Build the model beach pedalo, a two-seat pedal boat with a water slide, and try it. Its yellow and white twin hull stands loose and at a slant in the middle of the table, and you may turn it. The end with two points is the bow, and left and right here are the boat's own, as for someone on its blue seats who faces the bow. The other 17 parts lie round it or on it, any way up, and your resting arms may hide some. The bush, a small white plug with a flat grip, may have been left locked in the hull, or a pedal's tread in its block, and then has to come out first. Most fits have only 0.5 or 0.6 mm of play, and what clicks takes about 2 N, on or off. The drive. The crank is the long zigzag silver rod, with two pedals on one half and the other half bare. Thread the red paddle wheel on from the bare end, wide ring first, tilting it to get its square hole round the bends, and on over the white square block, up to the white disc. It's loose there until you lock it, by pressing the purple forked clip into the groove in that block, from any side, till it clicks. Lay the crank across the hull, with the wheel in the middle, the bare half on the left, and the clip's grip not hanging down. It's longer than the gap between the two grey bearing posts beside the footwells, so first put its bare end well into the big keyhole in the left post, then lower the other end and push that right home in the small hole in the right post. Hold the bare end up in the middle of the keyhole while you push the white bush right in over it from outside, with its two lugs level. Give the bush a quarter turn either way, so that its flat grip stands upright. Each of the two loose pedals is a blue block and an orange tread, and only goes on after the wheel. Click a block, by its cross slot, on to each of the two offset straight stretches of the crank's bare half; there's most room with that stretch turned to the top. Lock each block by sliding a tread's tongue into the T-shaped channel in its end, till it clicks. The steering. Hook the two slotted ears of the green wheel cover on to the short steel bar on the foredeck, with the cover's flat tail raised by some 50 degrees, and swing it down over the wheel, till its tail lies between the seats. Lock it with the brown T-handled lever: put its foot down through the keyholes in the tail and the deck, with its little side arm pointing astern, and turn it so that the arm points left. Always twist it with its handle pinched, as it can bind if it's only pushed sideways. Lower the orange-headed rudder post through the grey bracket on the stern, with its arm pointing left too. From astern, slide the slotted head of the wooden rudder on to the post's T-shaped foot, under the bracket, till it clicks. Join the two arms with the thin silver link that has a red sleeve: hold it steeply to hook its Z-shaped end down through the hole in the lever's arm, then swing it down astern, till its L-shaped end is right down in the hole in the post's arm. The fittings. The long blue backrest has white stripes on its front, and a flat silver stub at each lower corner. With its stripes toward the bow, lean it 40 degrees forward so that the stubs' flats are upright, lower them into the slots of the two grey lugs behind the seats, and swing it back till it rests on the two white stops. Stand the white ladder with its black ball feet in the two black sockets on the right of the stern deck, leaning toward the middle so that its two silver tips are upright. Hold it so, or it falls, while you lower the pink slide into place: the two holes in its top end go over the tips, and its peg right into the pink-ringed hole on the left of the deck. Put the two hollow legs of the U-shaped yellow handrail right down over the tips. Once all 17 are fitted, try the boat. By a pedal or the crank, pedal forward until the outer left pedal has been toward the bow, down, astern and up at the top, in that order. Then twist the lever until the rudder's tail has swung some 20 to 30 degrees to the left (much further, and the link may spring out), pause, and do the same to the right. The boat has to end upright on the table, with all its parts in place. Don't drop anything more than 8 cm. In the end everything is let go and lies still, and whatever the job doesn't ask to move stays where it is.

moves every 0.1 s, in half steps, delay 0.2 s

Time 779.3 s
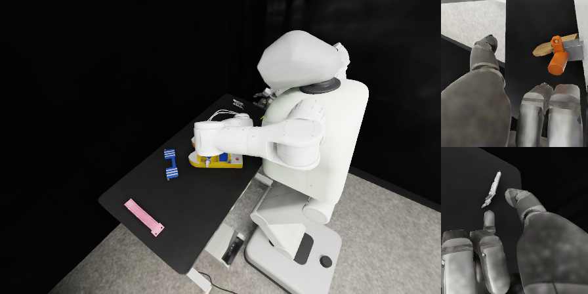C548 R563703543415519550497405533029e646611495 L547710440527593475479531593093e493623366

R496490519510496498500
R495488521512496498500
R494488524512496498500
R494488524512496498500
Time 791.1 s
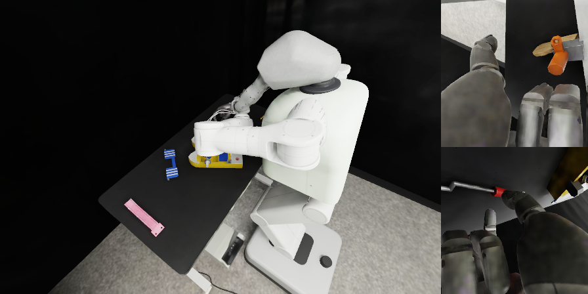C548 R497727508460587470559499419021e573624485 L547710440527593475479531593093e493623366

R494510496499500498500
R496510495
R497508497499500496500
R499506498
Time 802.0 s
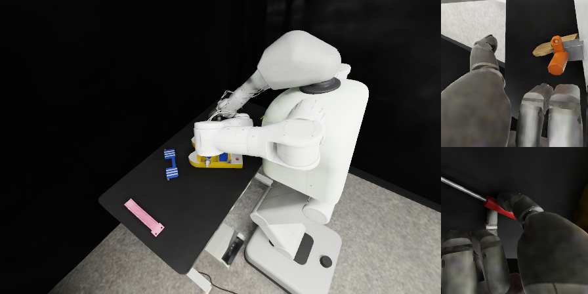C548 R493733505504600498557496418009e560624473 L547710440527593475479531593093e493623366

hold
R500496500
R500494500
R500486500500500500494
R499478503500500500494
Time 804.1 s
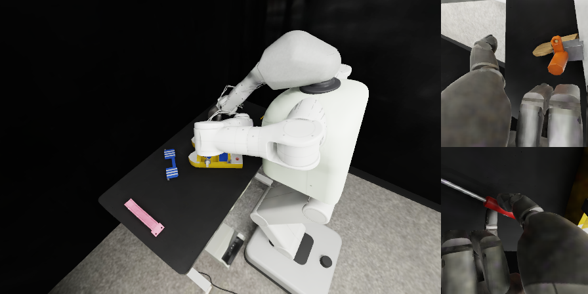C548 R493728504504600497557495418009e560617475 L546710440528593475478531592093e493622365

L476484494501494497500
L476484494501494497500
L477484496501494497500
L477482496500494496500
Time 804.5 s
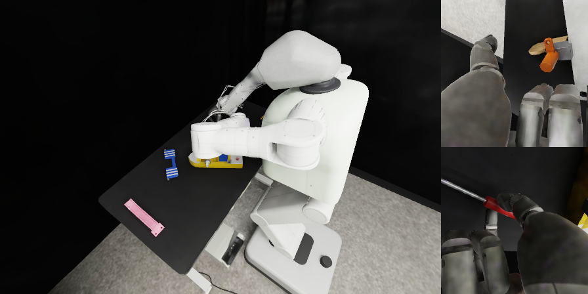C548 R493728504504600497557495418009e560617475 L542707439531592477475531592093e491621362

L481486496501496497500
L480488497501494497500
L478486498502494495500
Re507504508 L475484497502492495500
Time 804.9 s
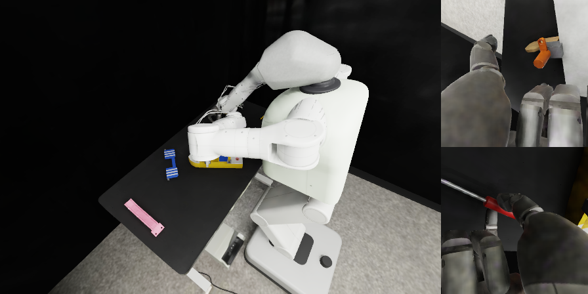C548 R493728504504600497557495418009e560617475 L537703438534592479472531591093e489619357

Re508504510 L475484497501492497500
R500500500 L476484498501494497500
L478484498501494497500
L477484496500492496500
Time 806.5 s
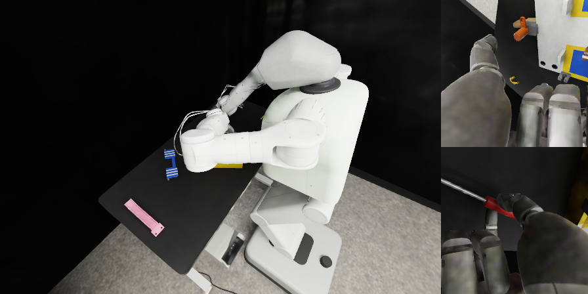C548 R493727504504600497557495418009e561618476 L518692440549587494455531584093e487615345

L477490513502490495500
L478490515502490495500
L485494510502494495500
R504490494 L486494509502494495500
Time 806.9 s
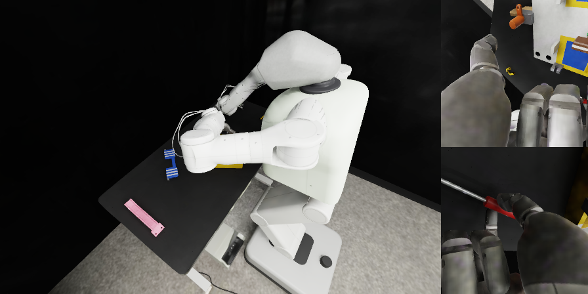C548 R493727504504600497557495418009e561617476 L513690443552585499450532581093e487615345

R507480489 L483494513502492495500
R505474490 L482494513502490495500
R507476489 L482492513502490495500
R506474487 L480492514502492495500
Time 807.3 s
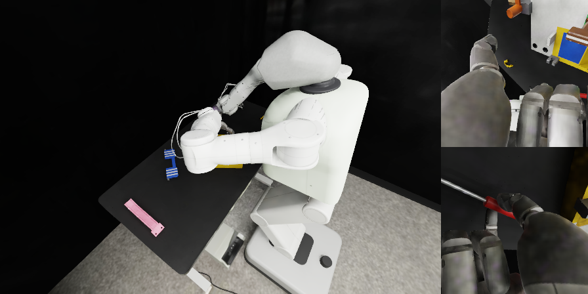C548 R494724502505600497557495418009e561613477 L509689446555583503447532578093e487616345

R506474487 L480494516502492495500
R505476490 L483494513500492496500
R507476489 L483494513500490496500
R507474489 L482494515502490495500
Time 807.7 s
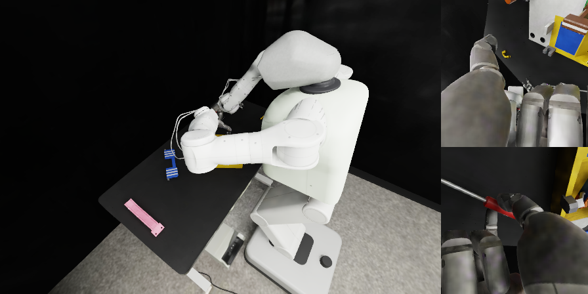C548 R495719499505600497557495418009e562606478 L505687449558581508443533575093e487616346

R505474490 L482494515502492495500
R507474489 L482494515502492495500
R506476487 L482494515502490495500
R507476489e493468488 L482494515502490495500
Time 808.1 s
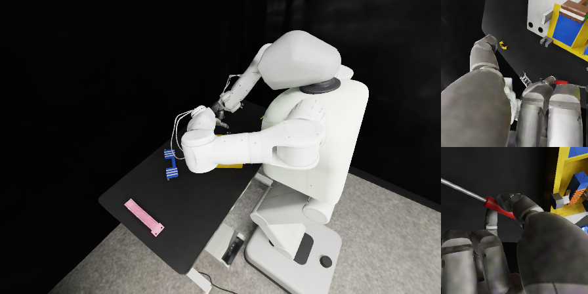C548 R497714496505600497557495418009e562600478 L501686452560579513439534572093e487617347

R507476489e492466484 L482494515502492495500
R503474486 L485496516502492495500
R505474485 L486498518502492495500
R506474487 L486498520500490496500
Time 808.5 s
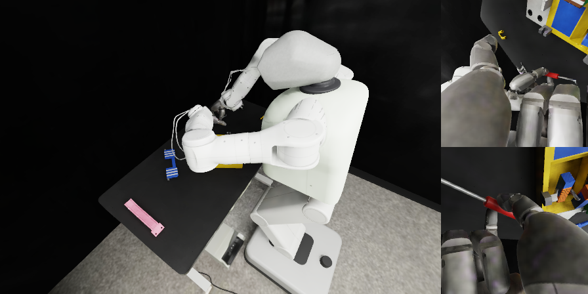C548 R499710494505600497557495418009e562594477 L498684455562576519436535568093e488618348

R506476487 L487498522502490495500
R506476487 L486498520502492495500
R506474487e495470482 L486498520502492495500
R504474488e495468481 L486498520502492495500
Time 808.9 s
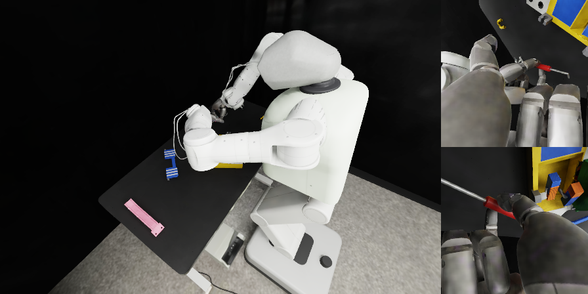C548 R500705491505600497557495418009e562588476 L494684459563574524433537564093e488620351

R504476488 L490500523502492495500
R507478489 L493504526500492496500
R507476489 L493506526500492496500
R506476487 L493504526503492497500
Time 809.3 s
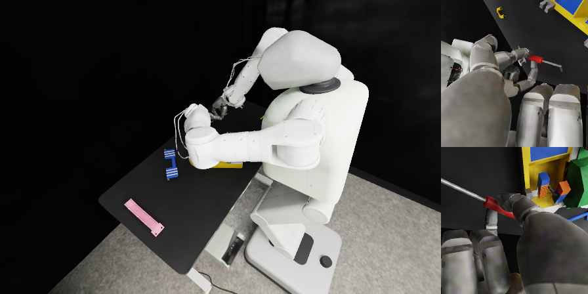C548 R502700488505600497557495418009e563583473 L492684464564571529430539560093e489621354

R506476487 L494504528503490497500
R506476487e499472481 L495504527502492495500
R504476488e499474479 L495504526502494495500
R501482491 L498504518501494497500
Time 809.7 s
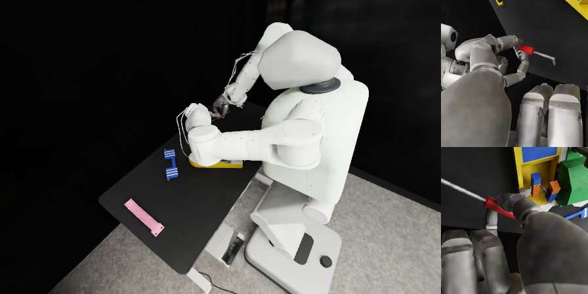C548 R503696486505600497557495418009e564579472 L490685469564569534428539557093e491623358

R501492497 L499504515501496497500
L498504518501496497500
L500506517501496497500
L500506517501496497500
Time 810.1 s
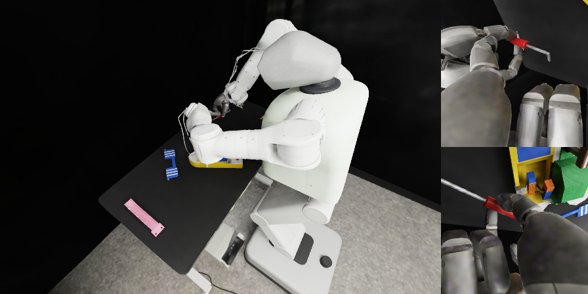C548 R504693484504600497557495418009e564575470 L489686473564567537426540554093e492625361

L499504515501496497500
L499502513
L498504511499496498500
L500502511
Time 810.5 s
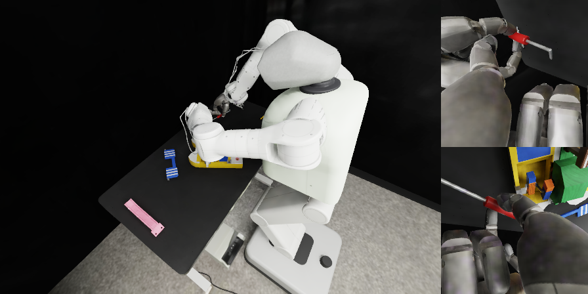C548 R504693484504600497557495418009e564575470 L489687476564566539426541553093e494626365

L500502511
L501502508501498497500
L503502507
L500504506
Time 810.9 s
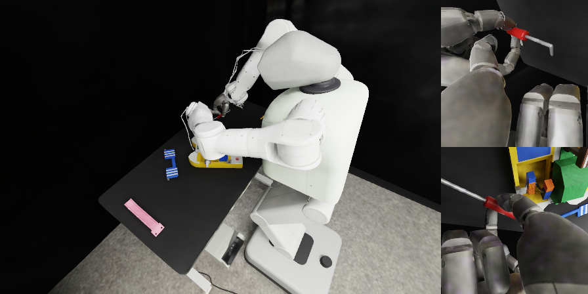C548 R504693484504600497557495418009e564575470 L488687479564565540425542551093e495626367

L498502507502498499500
L500502506
L500502506
L501502508499498498500
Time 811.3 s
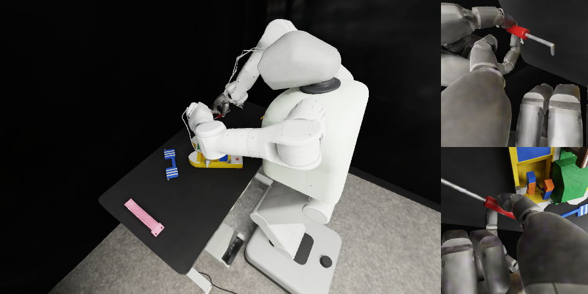C548 R504693484504600497557495418009e564575470 L488688480564565542425542550094e496627368

L500502506
L500502506
L500502506502498499500
L500502506
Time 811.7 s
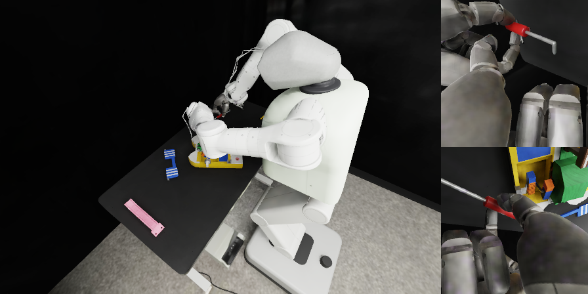C548 R504693484504600497557495418009e564575470 L488688481564564542424543550094e497628370

L500502506499498498500
L501500504
hold
hold
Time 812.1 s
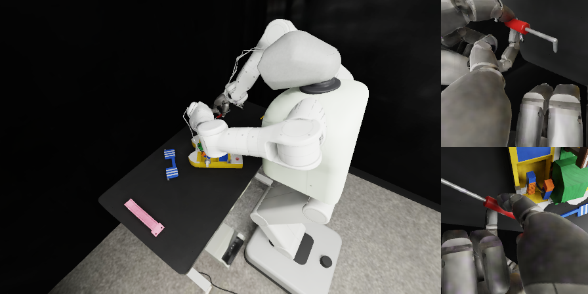C548 R504693484504600497557495418009e564575470 L488688483564564543424543549094e497628371

hold
hold
R507500495498504501494 L496498489499496496460
R514498491498508501494 L494496479498494494460
R515494488496508501494 L487496473498492494462
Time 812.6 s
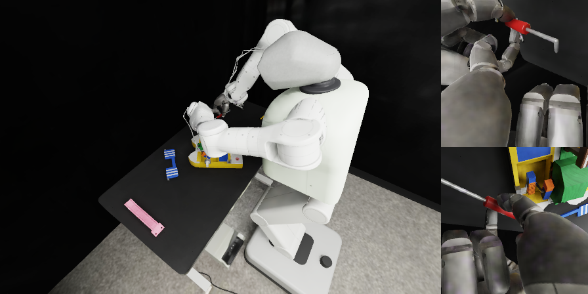C548 R504693484504600497556495417009e564575470 L488688482565563543424545548072e497628369

R513494489496508501494 L489494472496492495482
R513494489497510503494e500488489 L489496472496492495493
R515494488497510503494e497486486 L488494475498492494500
R515494488498508501494 L488494475497492493500
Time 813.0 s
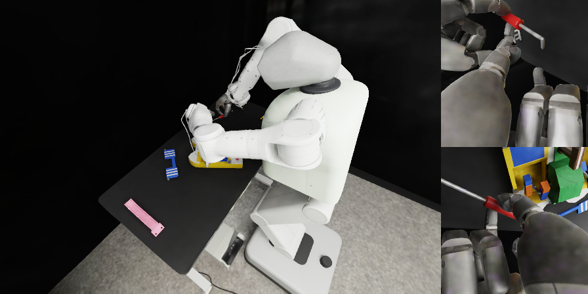C548 R507692481502600494550493414009e565573470 L487687476565561545424549543032e494627363

R508498493 L492496484499496496500
R509496490496508501494 L495496482496494495500
R517494487494512502494 L497492475495490491500
R518492487495514504494e502484489 L494492472495488491500
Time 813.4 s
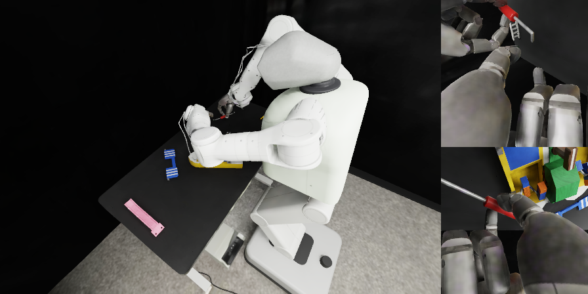C548 R510691479501600492545492411009e565571468 L486686472565559547424553538032e492627358

R518492485495514504494e500484483 L496492472495488491500
R513492489496510501494 L497494480495490493500
R511492489496514501494 L499492481494488489500e489478483
R514490486493520505494 L507488478492484486500e488472479
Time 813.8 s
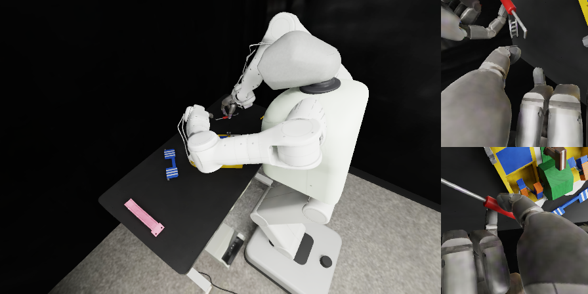C548 R513690477499599489537490408009e566569468 L485684467565557549425559531032e491626353

R514488486493520505494 L502484478493482488500
R515488488493522505494e504484488 L507486478492482486500
R514488486491524505494e502482482 L510486481492480484500
R509488490493518503494 L509488484492482486500e490466491
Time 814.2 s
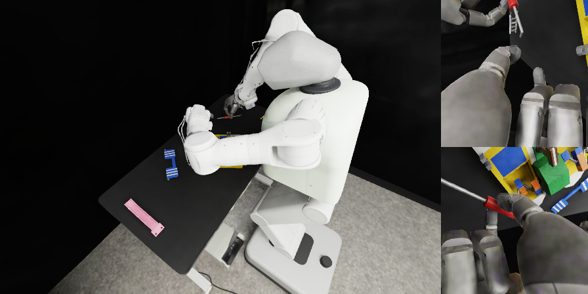C548 R517687474493598484521486403009e569567469 L487681462565553555429569517032e488622348

R507488491493520503494 L512488487491484486500e490456495
R511488489491524505494 L514480491491482486500
R509490490493520505494e503488490 L514488492493484488500
R507490491493520503494e499484481 L514488492492484486500
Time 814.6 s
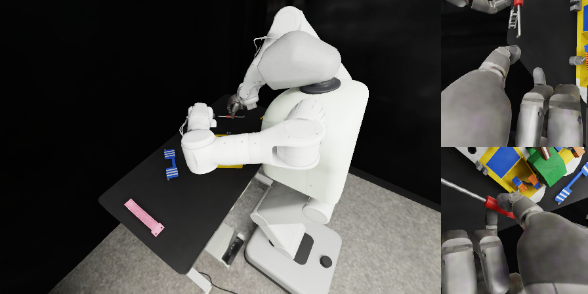C548 R519685472488597480508481402009e570564468 L489679459563550559436576505032e487617346

R507488491493522505494 L519486495492480484500e493458505
R507488491493520505494 L516486498493484488500e495458508
R506490493494516502494 L519486504494488489500
R502492495494516502494e501488487 L523488509494486489500
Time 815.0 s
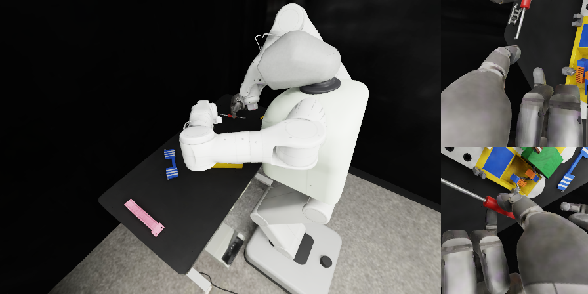C548 R521683470481596477491475404009e571562467 L494676458561546565446584491032e486612346

R502492495495516504494e498488484 L523490510494486489500
R502490495495514504494 L523490510494488489500e501472521
R501494497496508501494 L513494506496494495500e500470517
R498498501498506501494 L510494509497496499500
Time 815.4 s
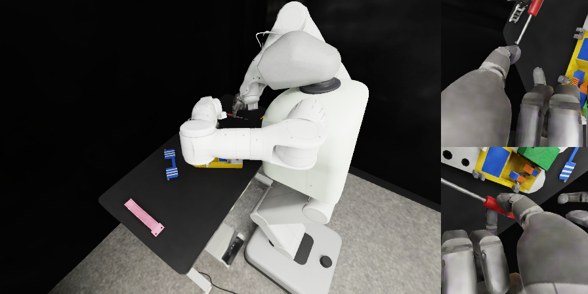C548 R522681469476594476481471406009e572561466 L499674460558544569455587482032e486608349

R496496500496506501494e495494487 L514494514497494497500
R497496499496508501494e496492484 L518496514498494494500
R496496501499506503494 L515496511498494494500e505472524
R496496501499506503494 L514498510497496497500e505462526
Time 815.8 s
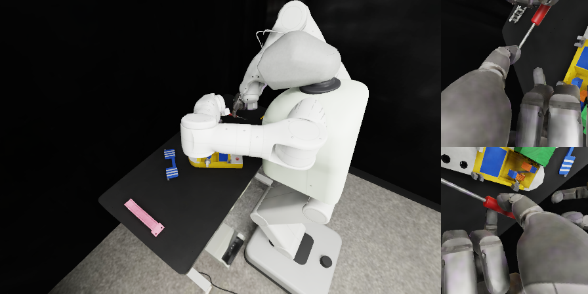C548 R522680469475593475476469408009e573560466 L502673462556544570458588479032e487604352

R496496500 L511492511498496501500
R497498499498504501494 L510496509499496498500
R498498501498504501494 L510496509499496496500
R498498501498504501494e496496489 L507498508e509468522
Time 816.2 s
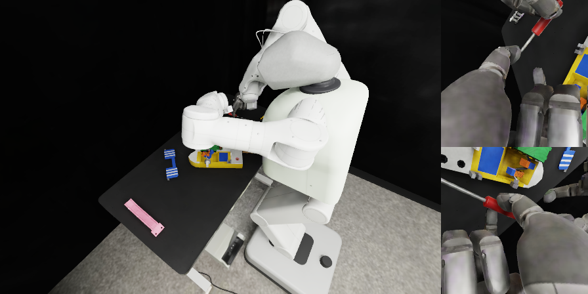C548 R521679469473593475473468409009e573559465 L504672464555544571461589476032e488600356

R497498499498504501494e495494487 L507498508499498498500e510460526
L505494509500498500500
R498498501498502501494 L507498506
L506498504499498498500
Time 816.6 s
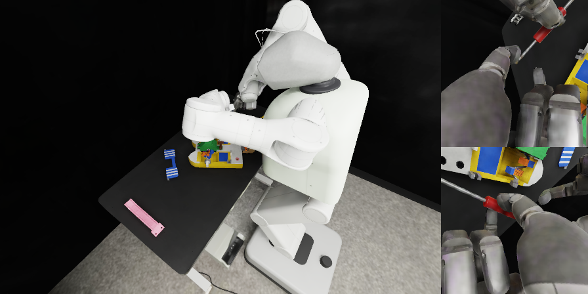C548 R521679469472593475471467410009e573559464 L506672465555543572463589474032e489596359

L503500503e508472516
R498498501498506501494 Le511466517
R494496502498508501494 L499496503
R494496502498508501494
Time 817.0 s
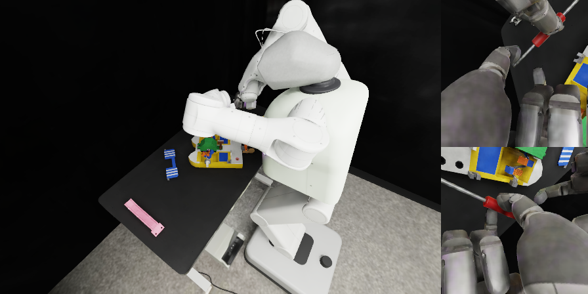C548 R521679469471592475470466411009e573559464 L507672466555543572465590473032e490594361

R494496502496508501494
R495496504496508501494 Le509480512
R494496502496506501494e497496493 Le509476514
R494498502499506503494e496496489
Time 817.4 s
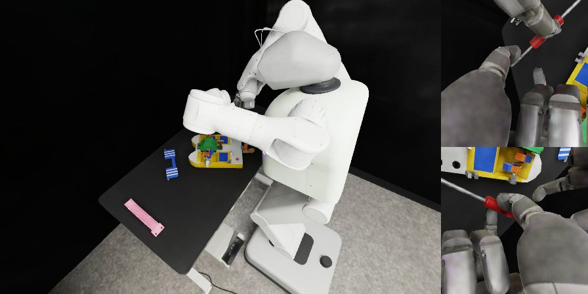C548 R520678470469592475465464413009e573559465 L507672466554543572464590473032e490592362

R495496504499508503494
R495496504496508501494
R494496502498506501494 Le509478514
Le509480512
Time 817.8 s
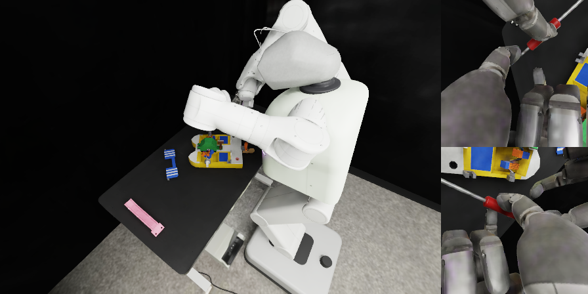C548 R519678470467591475461463416009e573559464 L507672466554543572464590474032e491590364

hold
hold
hold
hold
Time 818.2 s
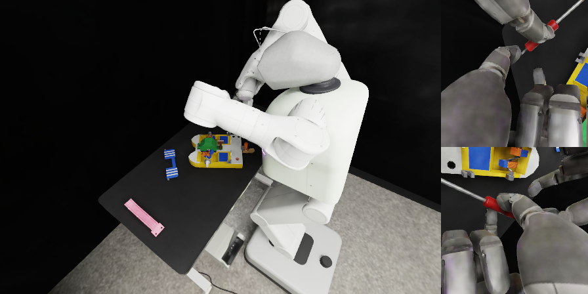C548 R518677470466591475460462417009e573559464 L507672466554543572464589474032e492588365

hold
hold
hold
hold
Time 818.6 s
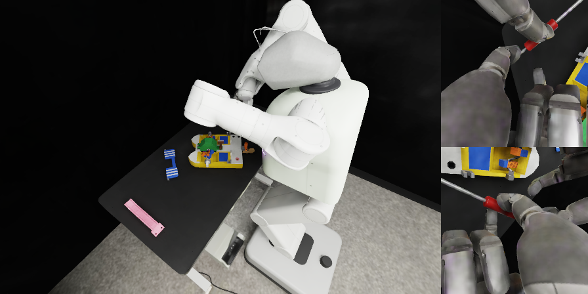C548 R518677470466591475460462417009e573559464 L507672466554543572464589474032e492587365

L504504505500500500490
L508506510500500500490
L509508512
L506508511
L507506508e508494516
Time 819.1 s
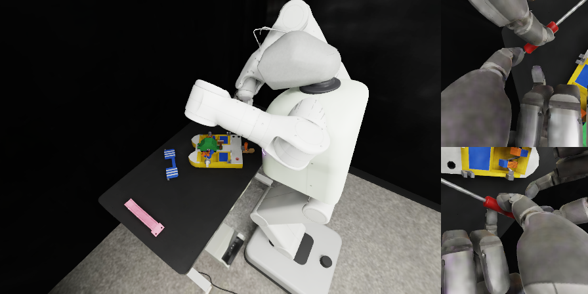C548 R518677470466591475460462417009e573559464 L508672468555543572464590474023e493588367

L505504507e509490514
L505502507
L505504507
L505504507
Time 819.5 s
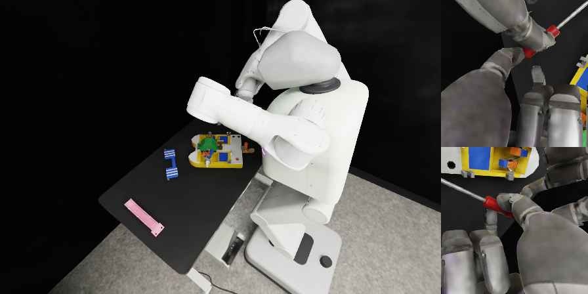C548 R518677470466591475460462417009e573559464 L509673469554543572464590474023e494587369

L504504505
L504504505
L504504505
L504504505
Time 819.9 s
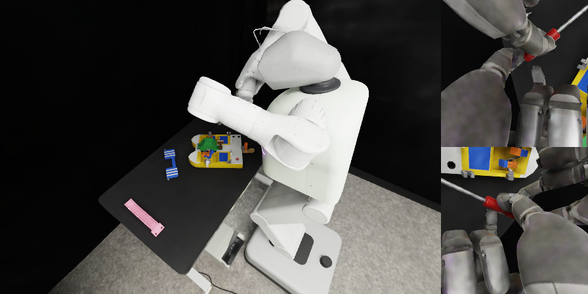C548 R518677470466591475460462417009e573559464 L510674470555543572464590474023e494588370

L504504505
L501502504
L501502504
L503502503
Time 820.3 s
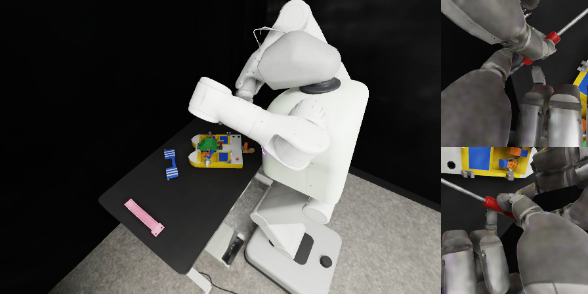C548 R518677470466591475460462417009e573559464 L511675471555543572464590474023e495589372

L503504503
L502504506
L504504505
L504502505
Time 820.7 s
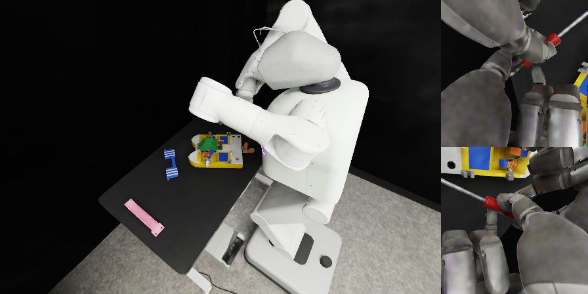C548 R518677470466591475460462417009e573559464 L511675472555543572464590474023e495589372

hold
hold
hold
hold
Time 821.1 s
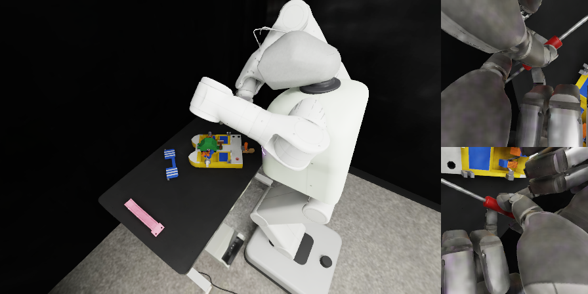C548 R518677470466591475460462417009e573559464 L512676473554543572464590474023e495590373

L500502500500498500478
L500500500500498500478
L500500500500500500493
L500500500500500500493
L500500500500500500493
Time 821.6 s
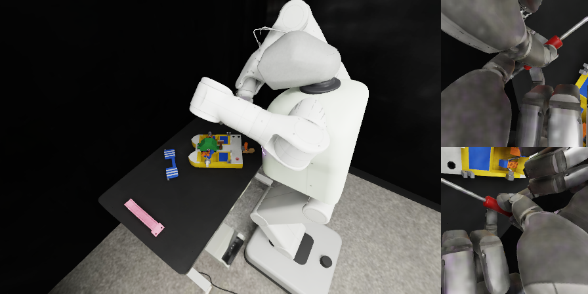C548 R518677470466591475460462417009e573559464 L512676473554543572464590473011e495590373

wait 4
R500500500500500500521
R500500500500500500521
R500500500500500500513
hold
hold
hold
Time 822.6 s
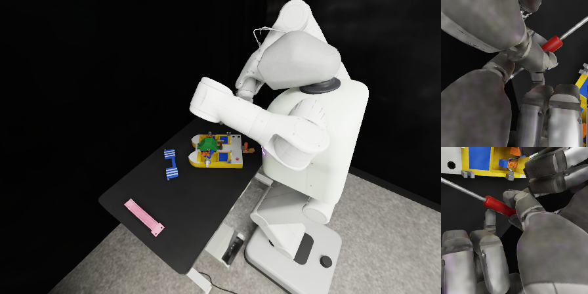C548 R518677470466591475460462417023e573559464 L512676473554543572464590473011e495590373

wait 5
R508492499
R519484499
R522480500
R519480499
R519482499
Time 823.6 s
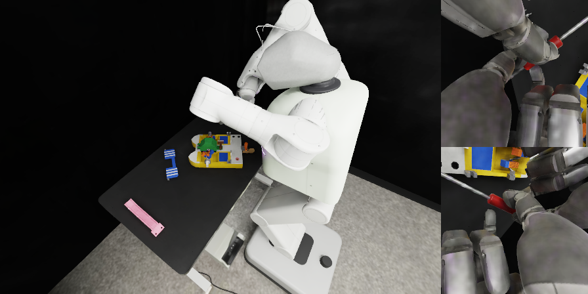C548 R521675470466591475460462417023e576556464 L512676473554543572464590473011e495590373

R511490500
hold
hold
hold
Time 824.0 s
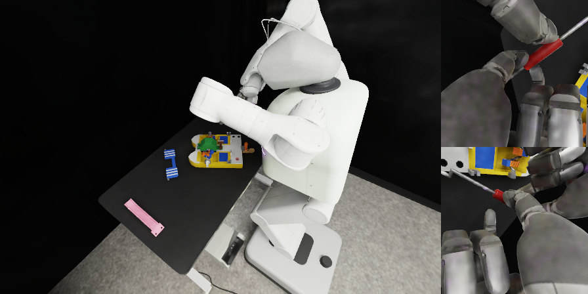C548 R523672470466591475460462417023e579554464 L512676473554543572464590473011e495590373

R497502493497498503540 L496504489
R492504486494498507540 L490506478
R491506482494498507540 L484506476
R494508483495500508534 L485506478
